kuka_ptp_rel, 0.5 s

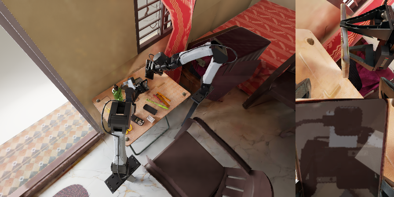R joints 37 91 57 -12 20 76, 371 -191 141, 73 13 -67, -46 -63 -63, 77. L joints -49 127 63 62 21 -46, 330 -71 135, 34 -94 -3, -64 -25 73, 71. Camera -152 353 946, 38 -37 -85, -70 -71 0

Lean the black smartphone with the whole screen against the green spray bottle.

R: GRIP(36.4)
L: PTP_REL {A1 -1.70, A2 5.20, A3 10.26, A4 -4.93, A5 -1.68, A6 -0.06}
L: GRIP(69.8)
